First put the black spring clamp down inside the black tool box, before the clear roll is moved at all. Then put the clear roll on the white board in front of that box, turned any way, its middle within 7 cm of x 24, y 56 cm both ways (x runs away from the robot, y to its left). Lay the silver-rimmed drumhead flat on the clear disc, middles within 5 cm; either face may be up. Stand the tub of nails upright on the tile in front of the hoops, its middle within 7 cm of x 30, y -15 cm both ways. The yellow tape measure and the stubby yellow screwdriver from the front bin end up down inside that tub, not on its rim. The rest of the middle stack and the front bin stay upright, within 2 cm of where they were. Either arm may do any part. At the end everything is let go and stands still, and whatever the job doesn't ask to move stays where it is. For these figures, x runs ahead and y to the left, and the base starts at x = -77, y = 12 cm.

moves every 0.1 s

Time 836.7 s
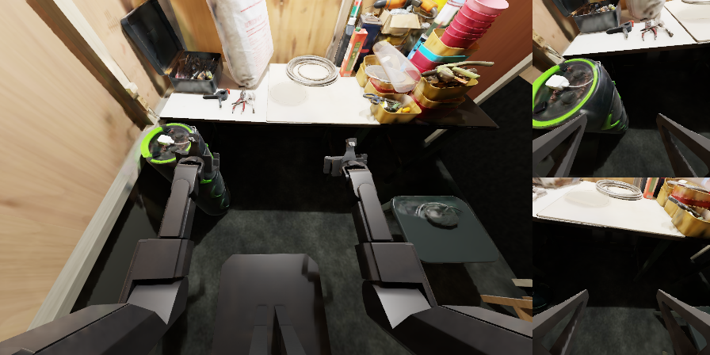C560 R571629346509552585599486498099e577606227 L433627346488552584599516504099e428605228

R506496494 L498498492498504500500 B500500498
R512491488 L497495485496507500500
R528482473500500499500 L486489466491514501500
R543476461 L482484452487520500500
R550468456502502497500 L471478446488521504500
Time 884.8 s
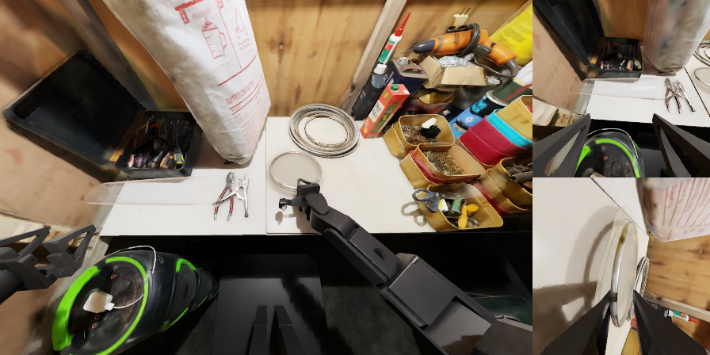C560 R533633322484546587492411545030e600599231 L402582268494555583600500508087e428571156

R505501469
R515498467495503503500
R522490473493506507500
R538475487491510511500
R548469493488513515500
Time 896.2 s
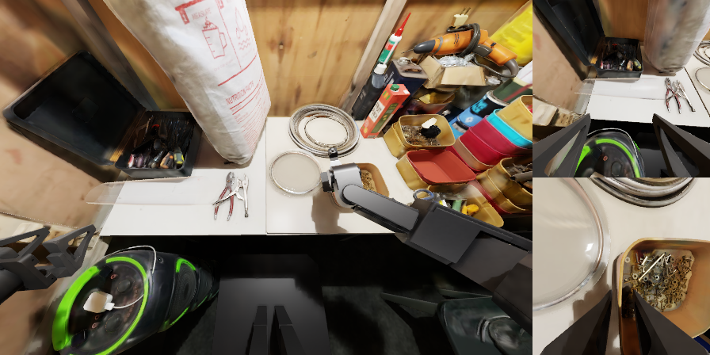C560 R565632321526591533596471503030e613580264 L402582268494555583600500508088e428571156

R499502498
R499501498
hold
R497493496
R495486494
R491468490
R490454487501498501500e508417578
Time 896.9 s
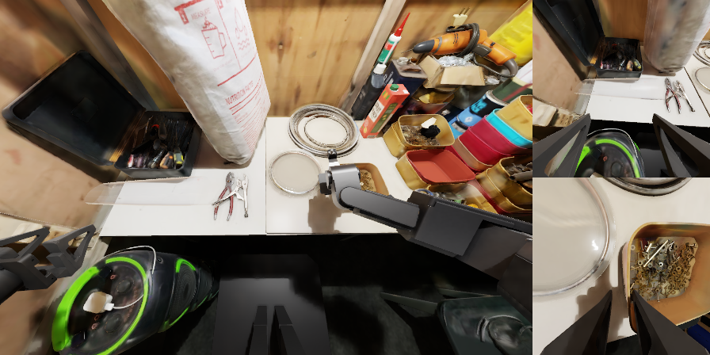C560 R561626316525592529597474499030e614573270 L402582269494555583600500508088e428571156

R513449493500488497500
R527460490497484498500
R548488475490486501500e555462458
R561493483490483502500e559453446
R572488492492485500500
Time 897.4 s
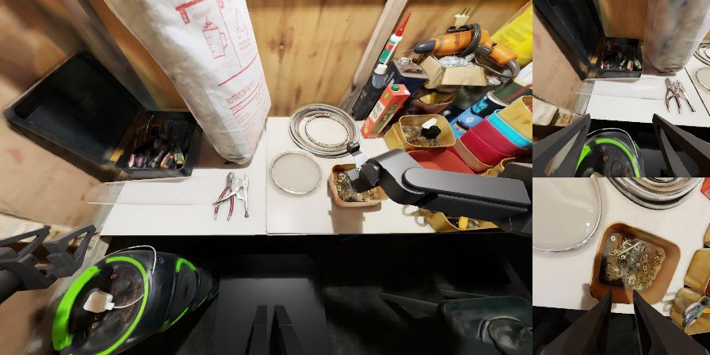C560 R578613312515595526591476535030e633543269 L402582269494555583600500508088e428571156

R572488494492486500500
R570493495492484500500
R574491499494485500500
R574492500497484501516
R573495498498482503516
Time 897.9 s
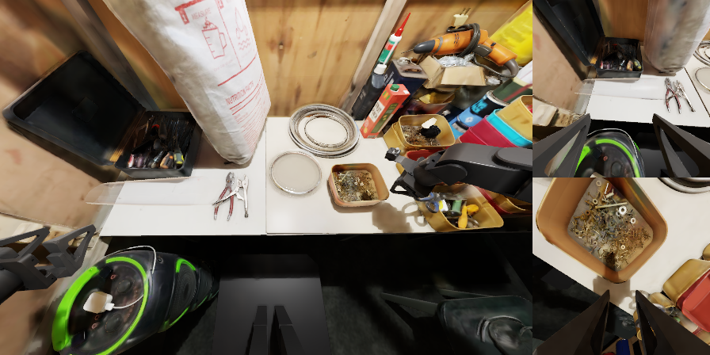C560 R606612307499599515568490572041e646523248 L402582268494555583600500508088e428571156

R574497496498481503523
R575498497499481502516
R573498497499481503522
R571497497499482504515
R568497500499484503520
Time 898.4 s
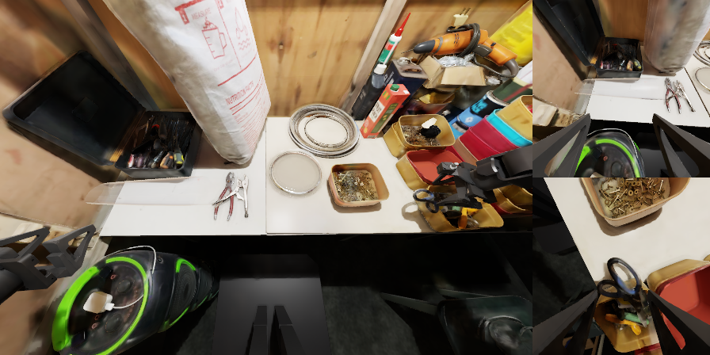C560 R639613302484599506528499596075e647518244 L402582268494555583600500508088e428571156

R559499501499484504514
R538505505500489505511e497513514
R527511504500495503505e496513513
R516515500
R509515495
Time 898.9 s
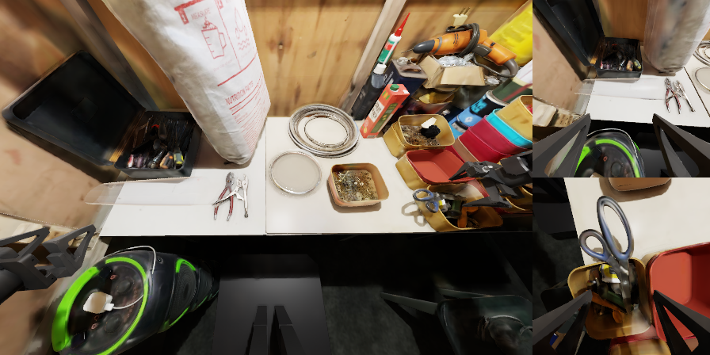C560 R655615305479598504511498599089e646522250 L402582268494555583600500508088e428571156

R504508495
R502505493
R501503494
R501503495
R501503495
R501503495
R501503495
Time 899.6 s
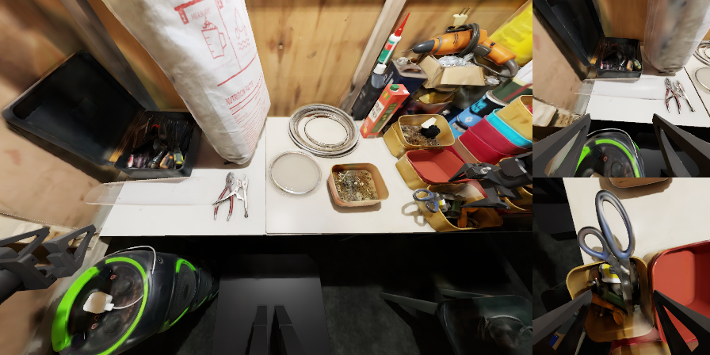C560 R655617304478598503512499599089e645523251 L402582268494555583600500508088e428571156

R501502497
hold
hold
hold
R500503497496502500500
R499506494492503500500
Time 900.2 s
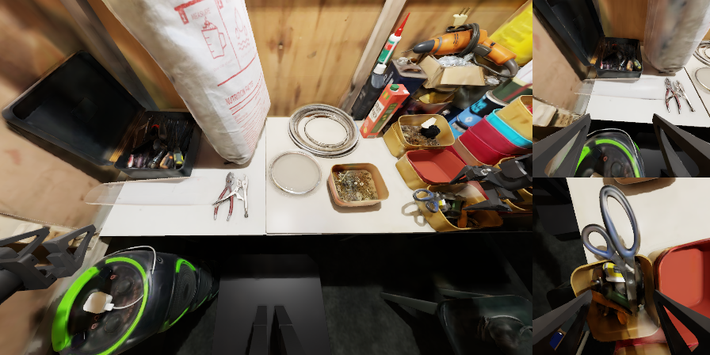C560 R656618302479598499514504599089e645523252 L402582268494555583600500508088e428571156

R496515495490503500500
R492521497490504500500
R492524499494502500500
R493525498
R495522495
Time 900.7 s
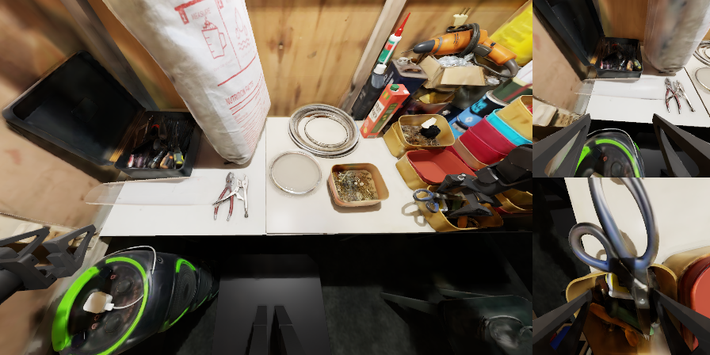C560 R654628299479597488517515597089e642530259 L402582268494555583600500508088e428571156

R495519496
R494513500
R494509501
R496503503500501501494
R497501504500501501494
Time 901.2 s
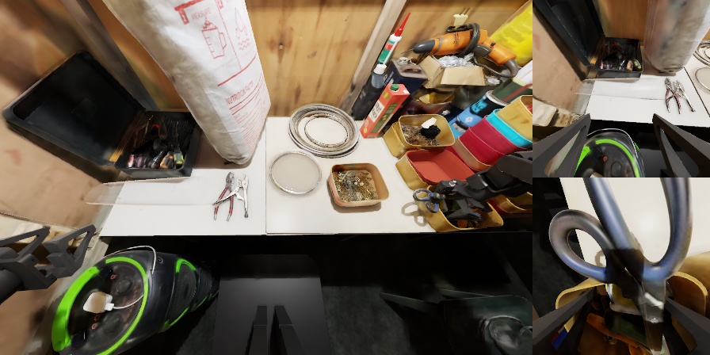C560 R653633298479597487518516597085e641533260 L402582268494555583600500508088e428571156

R497500504501501501488
R497499505501500500488
R497499504501500501488
R496499504501500501488
R497499503500500500488
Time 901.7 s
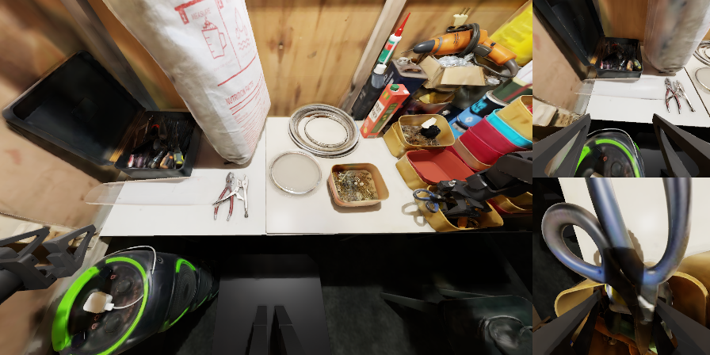C560 R653634298479597487518516597060e641533260 L402582268494555583600500508088e428571156

R497499503500500501488
R497499503501500501488
R499500502501500500488
R500500501500500500488
R500499502500500500494
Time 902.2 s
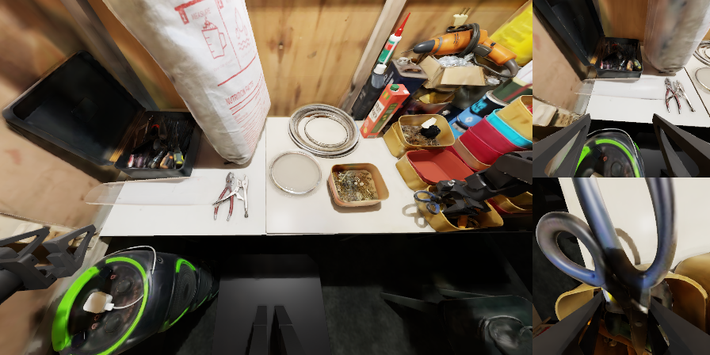C560 R652634298479597487518517597052e641533260 L402582268494555583600500508088e428571156

R500500501500500500494
R500500500500499500494
R500499500500499500504
R502497500500495500500
R504496499500490500500
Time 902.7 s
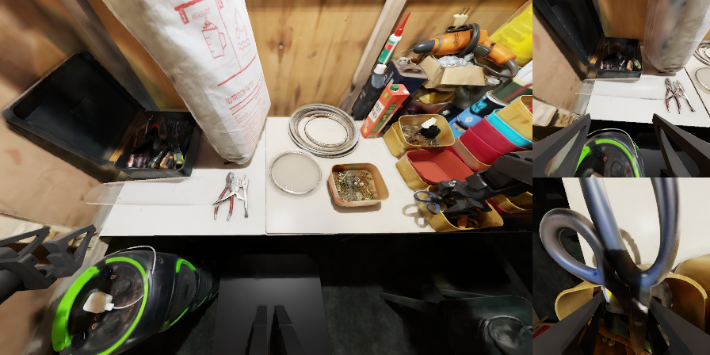C560 R653633298478597486513517598052e641533260 L402582268494555583600500508088e428571156

R504496499500484499500
R504496499500479499500
R505498498500482499500
R506499497499487499500
R506500496499494498500
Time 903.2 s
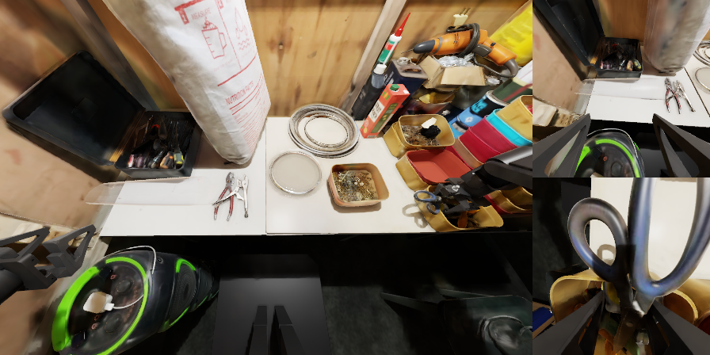C560 R652633299482597481485516598052e640531263 L402582268494555583600500508088e428571156

R506501495
R506501495
R506500496
R506499497
R506499497
R506500497
R506500497
R506500497
R506500497
R506500497
R506500497
R506500497
R506500497
R506500497
R505498497500496499500
R504496498500492499500
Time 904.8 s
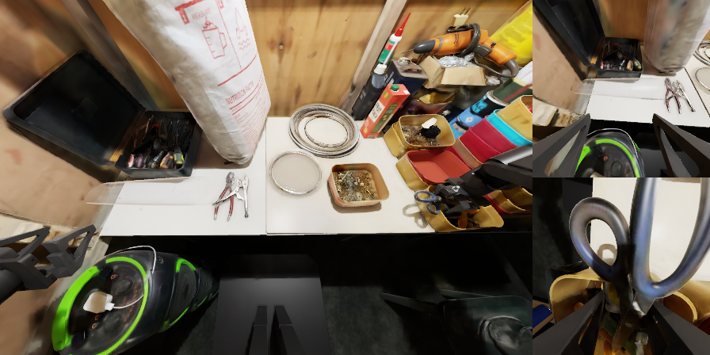C560 R652633299482597481481516597052e640531263 L402582268494555583600500508088e428571156

R505497497499493498500
R505498498500496498500
R506498497
R506498497
R506498497
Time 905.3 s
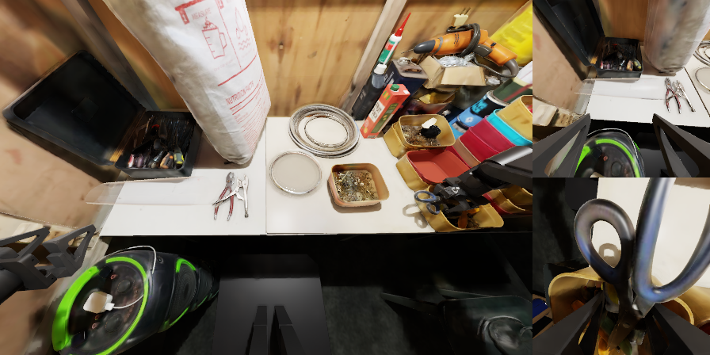C560 R652633299484597480476516596052e640531263 L402582268494555583600500508088e428571156

R506498497
R506498497
R506498497
R505499497
R504499498
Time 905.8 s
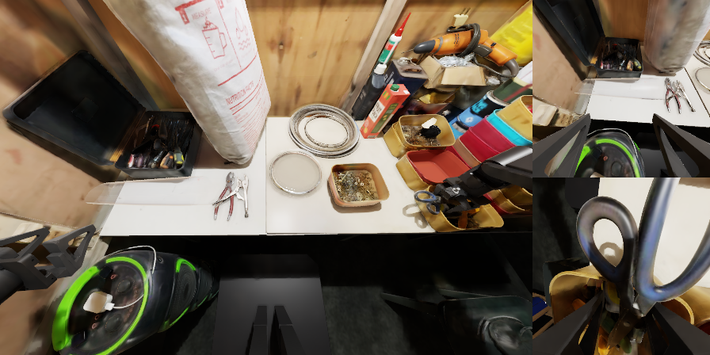C560 R652633299485597480476516596052e640530263 L402582268494555583600500508088e428571156

R503499498
R503500498
R502500499
hold
hold
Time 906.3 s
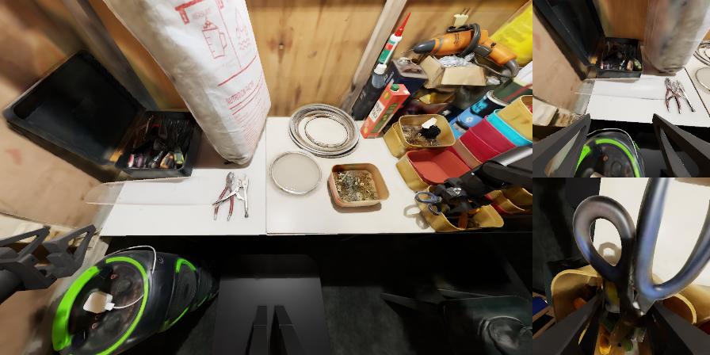C560 R653633299485597480476516596052e640530263 L402582268494555583600500508088e428571156

R502500500499500500514
R503500499
R499500502500500501512
R494500504
R494500504
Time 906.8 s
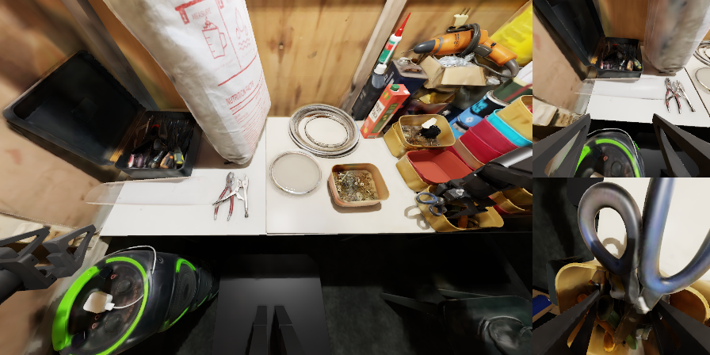C560 R655633297487597479476518596066e640530263 L402582268494555583600500508088e428571156

R495500504
R494500504
R495500504
R495500504
R497500503
